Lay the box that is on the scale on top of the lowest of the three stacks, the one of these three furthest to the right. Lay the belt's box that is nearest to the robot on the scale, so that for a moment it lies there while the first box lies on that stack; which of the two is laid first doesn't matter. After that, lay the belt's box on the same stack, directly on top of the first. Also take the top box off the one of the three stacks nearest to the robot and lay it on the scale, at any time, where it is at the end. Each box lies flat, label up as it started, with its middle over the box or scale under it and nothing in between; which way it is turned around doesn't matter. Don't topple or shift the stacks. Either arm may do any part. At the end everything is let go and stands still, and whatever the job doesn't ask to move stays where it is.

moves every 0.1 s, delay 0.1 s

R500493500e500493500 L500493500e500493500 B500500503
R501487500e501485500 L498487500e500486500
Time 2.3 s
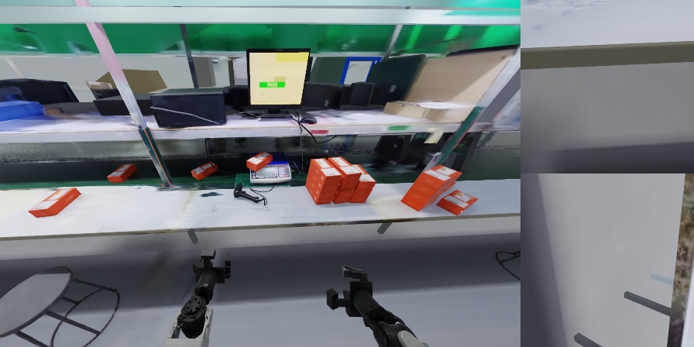C535 R578658307503562578501422562089e618628164 L456656330503537593600500497089e457645171 E500536

R501481500e501479500 L498481500e500480500
R501478500e501477500 L498478500e501477500
R501477500e501476500 L499477500e501477500
R501477500e501476500 L499477500e500477500
R501477500e501476500 L499477500e500477500
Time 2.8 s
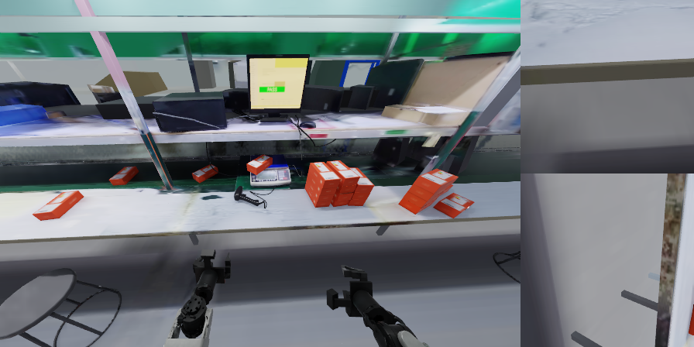C535 R579658304502562578501422562089e620629161 L457657326502537593600500498089e460646167 E500536

R501477500e500477500 L498477500e501477500
R500477500e500477500 L498477500e501477500
R500477499e500477500 L499477500e501477500
R500477499e500476500 L499477500e501477500
R500477499e500476500 L499477500e501477500
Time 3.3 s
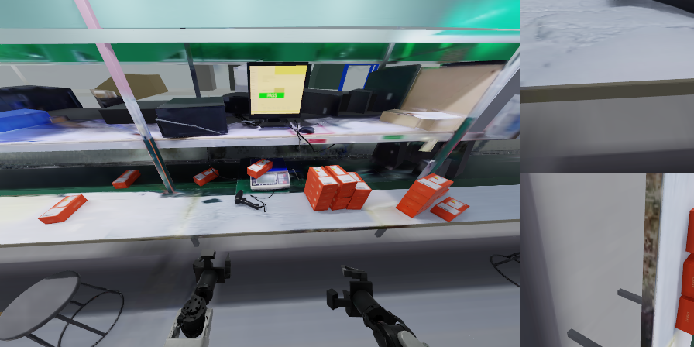C535 R579659304501562578500422562089e622630162 L457658325501537593600501499089e461647166 E500536

R500477500e500477500 L499477500e501477500
R500477500e500477500 L499478500e501477500
R500477500e500477500 L498477500e501477500
R500477500e500476500 L498477500e500477500
R500477500e500476500 L499477500e501477500
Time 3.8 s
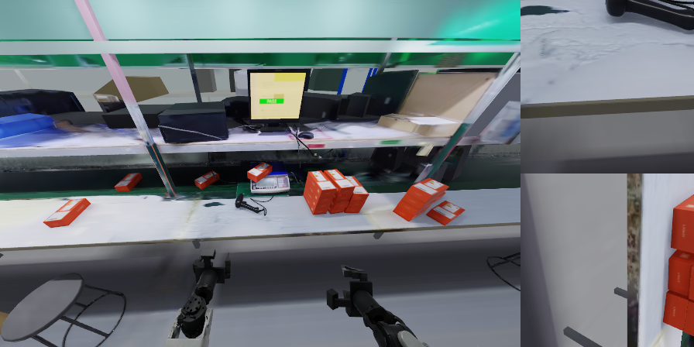C535 R575658305501562578500422562089e619629163 L453656325501537593600501499089e458646166 E500536

R500478499e500476500 L499477500e501477500
R500481499e500480500 L498481500e501481500
R500488500e500487500 L498488500e501488500
R500495500e500493500 L499495500e501493500
R501498500e500494499 Le501494500
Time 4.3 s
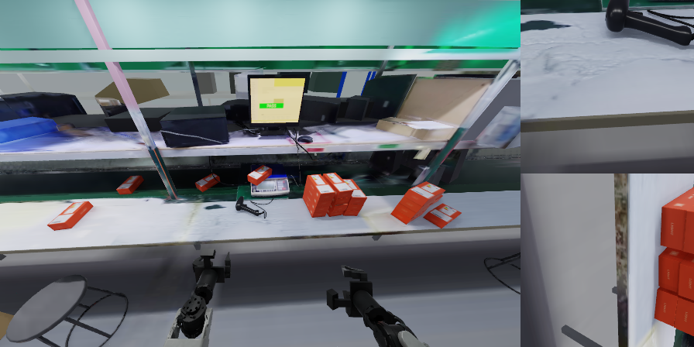C535 R575659304501562578501422562089e617630162 L453656326502536593600501498089e456647167 E500536

R501498500e500495499 Le501495500
R500497500e500495499 Le501496500
L499498500
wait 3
R499498501502501500500
R498496503503501499500
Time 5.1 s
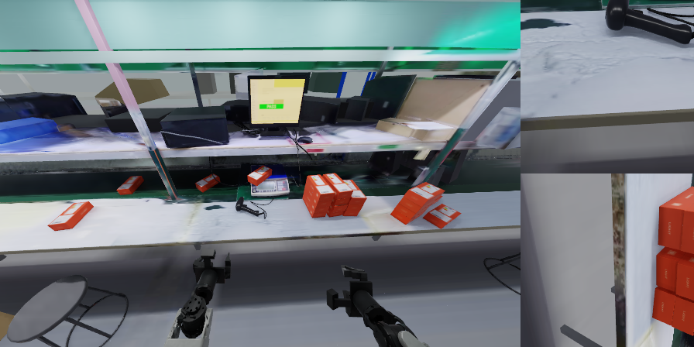C535 R578657305501562579500421562089e619628163 L456656326502537593600500498089e460645167 E500536

R495493507507503499500
R491490510509504499500
R488488514513506499491
R486485517515506499491
R486485518516507498495
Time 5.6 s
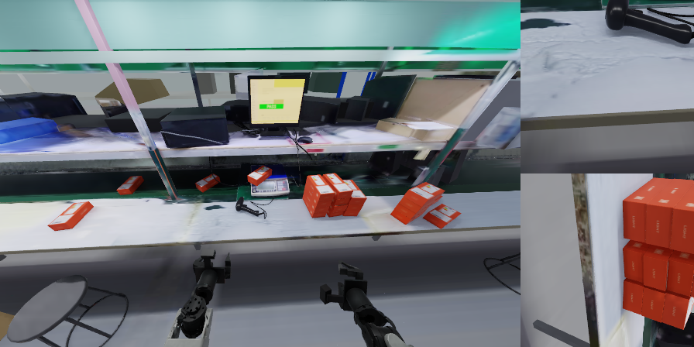C535 R574653310508548587501412548083e613632163 L456656326502537593600500498089e460645167 E500536

R486485518516507498500
R486484518516508498500
R486484518516508499500e452517504
R485484518516507499500e447516504
R484485518516507499500
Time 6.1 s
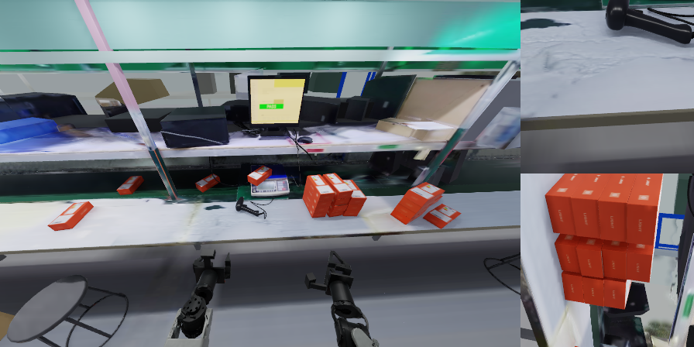C535 R568646318520521596501402521080e597640165 L455656326501537593600500498089e460645167 E500536

R486488516513506499500
R489489514511505499500e458508507
R495491510508504499500e461504502
R494495506505503501500
R494497502
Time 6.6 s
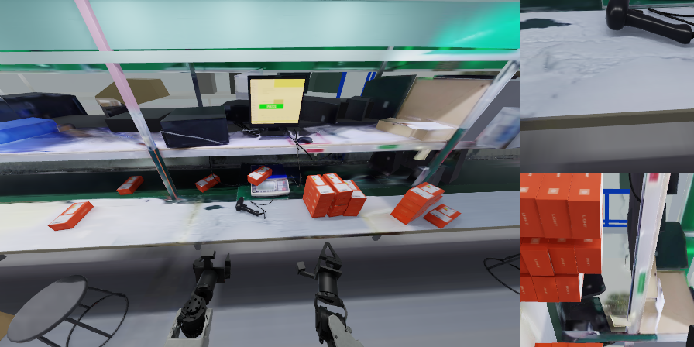C535 R563641324529501596500400501080e579645168 L455656326501537593600500498089e460645167 E500536

R499498501
R501497501
R501497501e495498499
R500498500
hold
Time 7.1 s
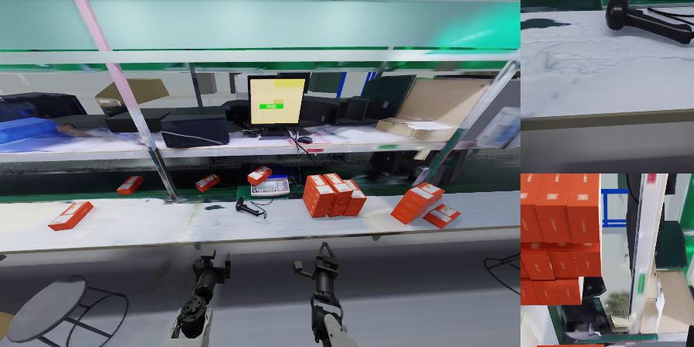C535 R561641325529500596500400500080e575645168 L455656326501537593600500498089e459645167 E500536

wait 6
R500498500
R500498500
R500498500
hold
R500498500
R500498500
hold
hold
hold
hold
hold
R500498500
hold
R500498500 B504503501
B509505501
B513508501
B516509502
R500498501 B517510502
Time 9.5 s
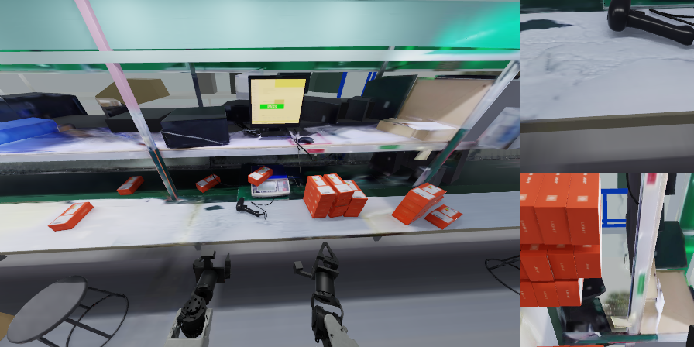C535 R562642323529500596500400500080e575646167 L456657325502537593600500498089e460647166 E500536

R500498501 B517510502
B517510502
B518510502
B518510502
B518510502
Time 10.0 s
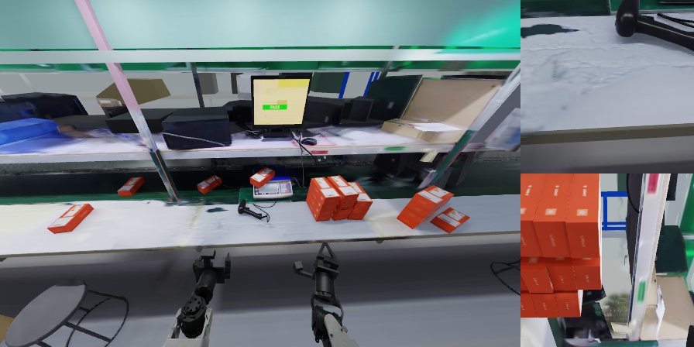C535 R562642325529500596500400500080e575647168 L456657326501537593600500498089e461647167 E500536

B518510502
B517510501
B517510502
B517510502
B517510502
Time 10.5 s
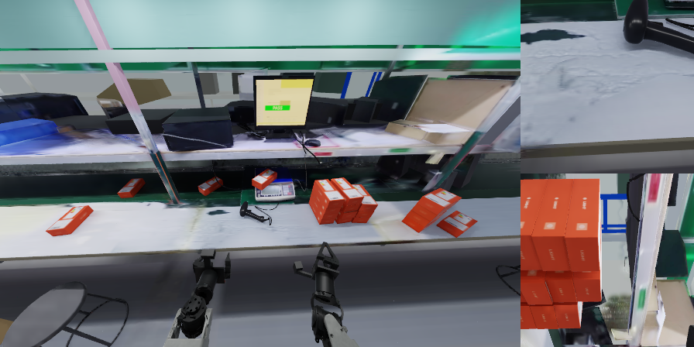C536 R561643326529500596500400500080e575647170 L455658328501537593600500498089e460647169 E500536

B518511502
B518511502
B518511502
B518510502
B517510501
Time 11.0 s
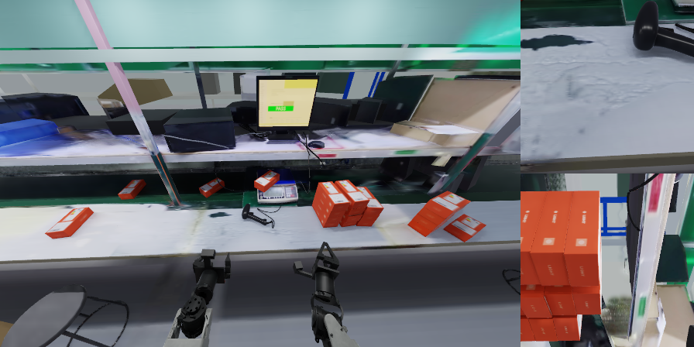C535 R562642327529500596500400500080e575646170 L456657329502537593600500498089e460646170 E500536

B517510501
B517510502
B517510502
B518510502
B518510502
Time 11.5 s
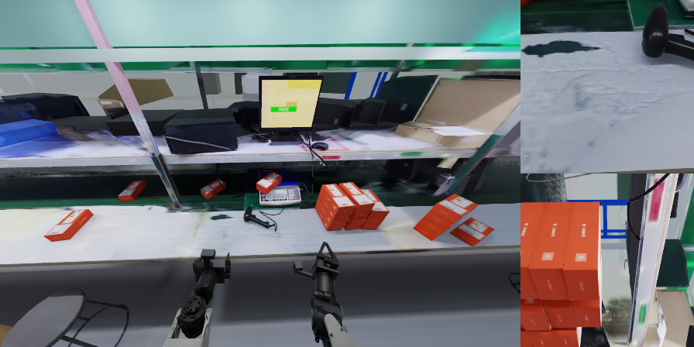C535 R563643324529500596500400500080e575648167 L457658326502537593600500498089e460648167 E500536

B518510502
B518510502
B518510502
B517510502
B517510502
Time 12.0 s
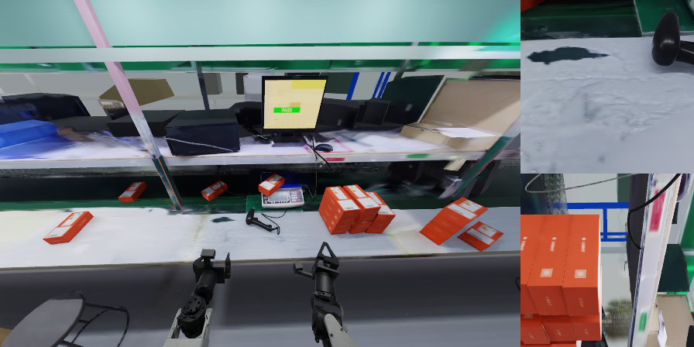C535 R559643324529500596500400500080e572647167 L453658326502537593600500498089e457647167 E500536

B517510501
B517510501
B518511502
B518511502
B518511502
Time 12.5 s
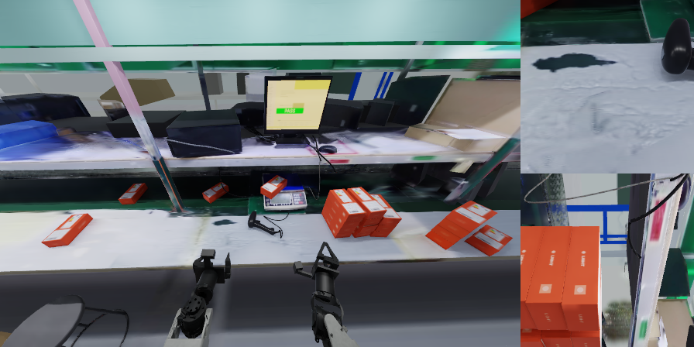C536 R561643327529500596500400500080e574647171 L455658329502537593600500498089e459648170 E500536

B518510502
B518510502
B517510502
B517510502
B517510502
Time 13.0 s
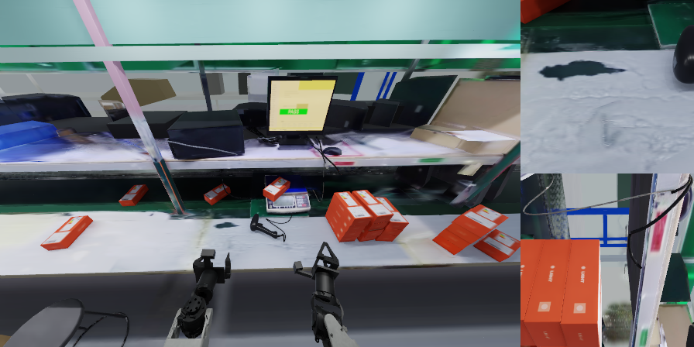C535 R560643325528500596500400500080e575647169 L454658326500537593600500500089e460647167 E500536

B517510502
B518510502
B518510502
B518510501
B518510501
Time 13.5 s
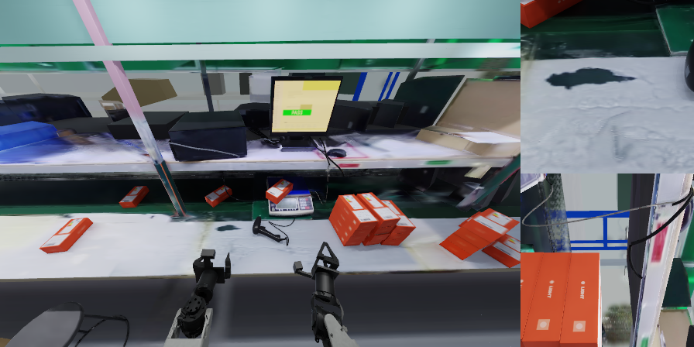C535 R561641329528500596500400500080e575646172 L455656330501537593600500499089e460646171 E500536

B517510502
B517510502
B517510502
B518510502
B518510502
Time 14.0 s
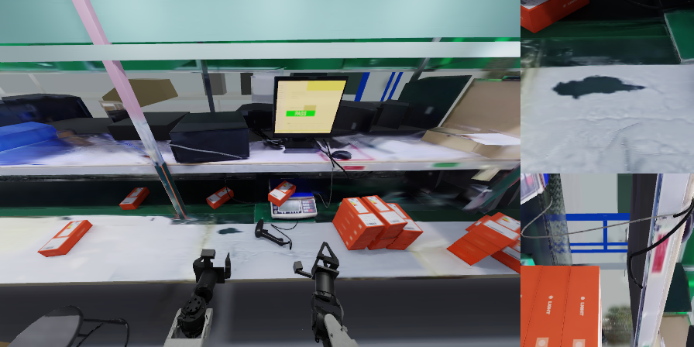C535 R559640321529500596500400500080e572644165 L453655324502537593600500498089e457644165 E500536

B518510502
B518510502
B517511502
B517511502
B517510501
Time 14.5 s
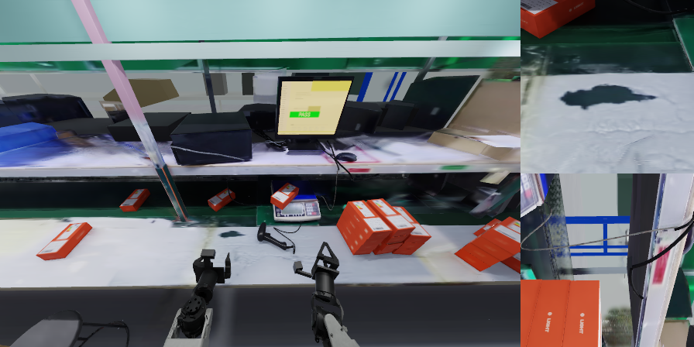C535 R561641328529500596500400500080e574645171 L455656330502537593600500498089e459645171 E500536

B518510502
B518510502
B518510502
B518510502
B517510502
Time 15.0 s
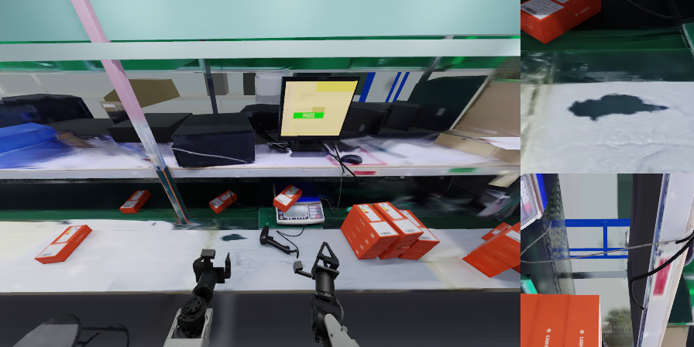C535 R562646323529500596500400500080e575651166 L456661325502537593600500498089e460651166 E500536

B517510502
B517510501
B517510502
B518510502
B518510502
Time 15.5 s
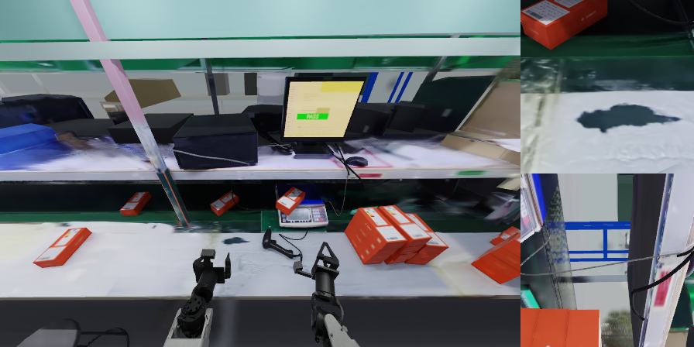C535 R562641324529500596500400500080e574646167 L456656327502537593600500498089e459646168 E500536

B518510502
B518510502
B518510502
B517511502
B517511502
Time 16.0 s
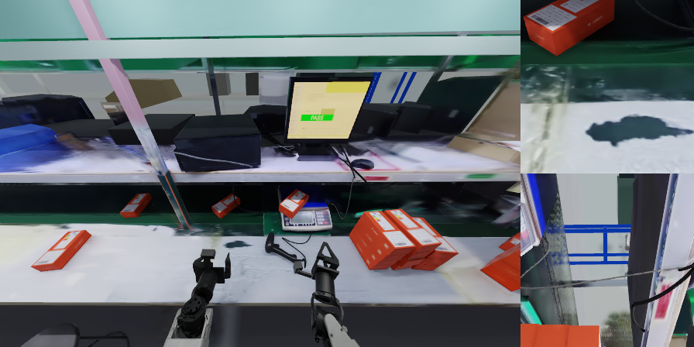C536 R563643330528500596500400500080e577648173 L457658331501537593600500499089e462648172 E500536

B517511501
B518510501
B518510502
B518510502
B518510502
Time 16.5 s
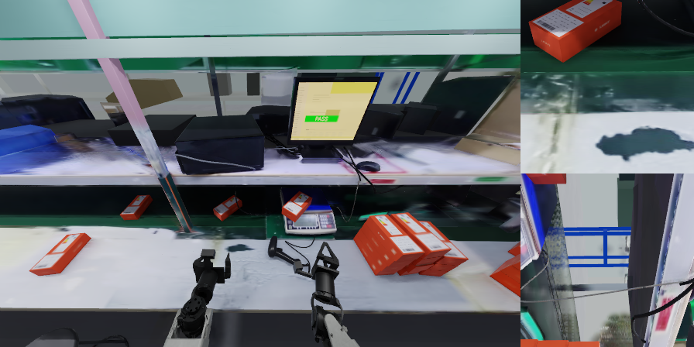C534 R557638327529500596500400500080e570642170 L451653329502537593600500498089e455642170 E500536

B517510502
B517510502
B517510502
B518510502
B518510502
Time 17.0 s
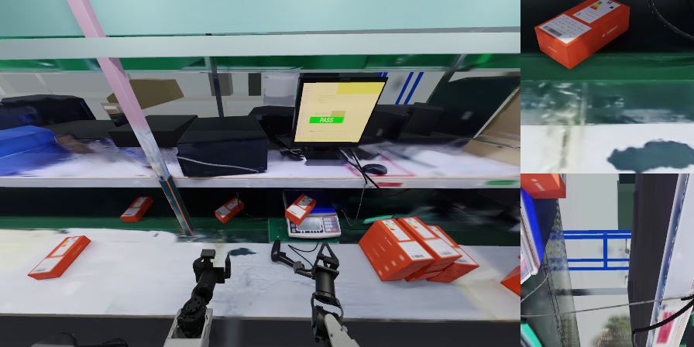C534 R561641327528500596500400500080e576646170 L455656327501537593600500499089e461646168 E500536

B518510502
B518510501
B517510501
B517510502
B517510502
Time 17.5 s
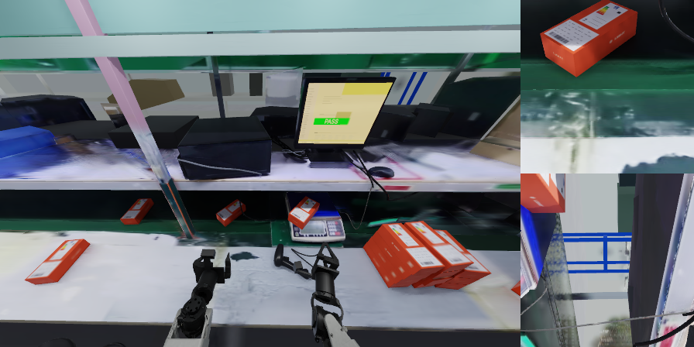C535 R561639326529500596500400500080e574643169 L455654328502537593600500498089e459644169 E500536

B518510502
B518510502
B518510502
B518510502
B517510502
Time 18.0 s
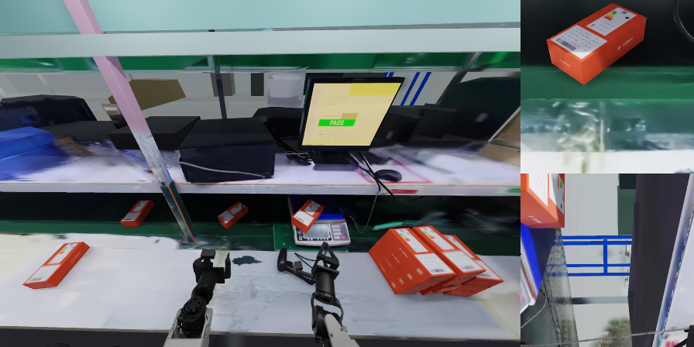C535 R563641325528500596500400500080e576646168 L457656326501537593600500499089e462646167 E500536

B517510502
B517510502
B518510502
R500498500 B518510502
B518510501
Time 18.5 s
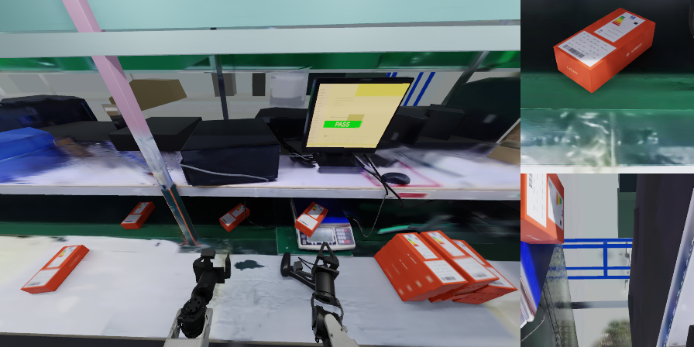C535 R561642324529500596500400500080e574647167 L455657326502537593600500498089e459647167 E500536

B518510501
B517510502
B517511502
B517511502
B518510502
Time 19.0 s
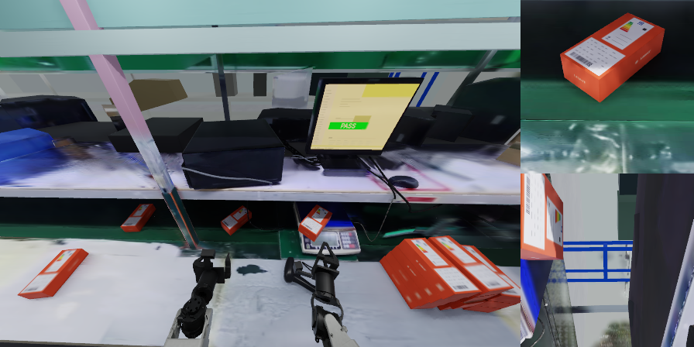C535 R560642327528500596500400500080e575646170 L454657328501537593600500499089e460646169 E500536

B518510502
B518510502
B518510502
B517510502
B517510502
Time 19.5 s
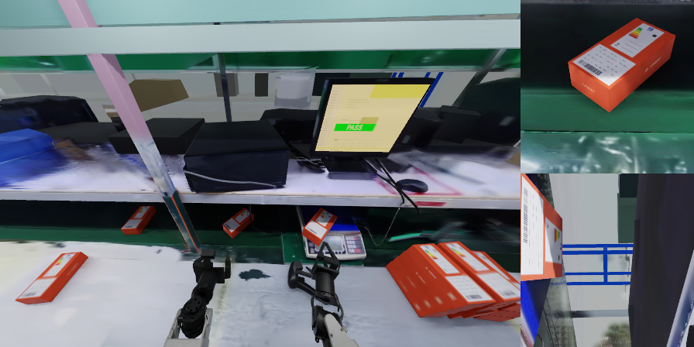C535 R560643329528500596500400500080e575647172 L454658330501537593600500499089e460647171 E500536

B517510502
B518510502
B518510502
B518510501
B518510501
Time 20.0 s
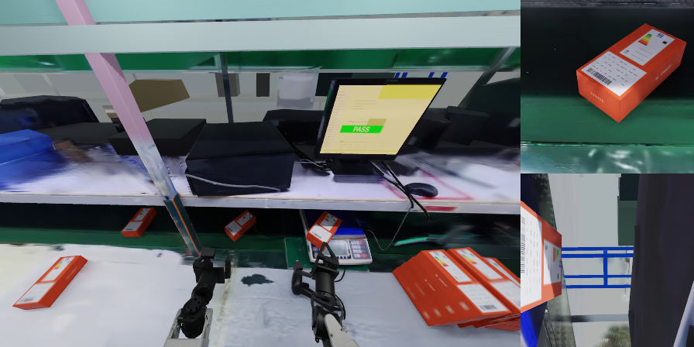C535 R560642326529500596500400500080e573646169 L454657328502537593600500498089e458646169 E500536

B513508501
B509505501
B505503501
hold
hold
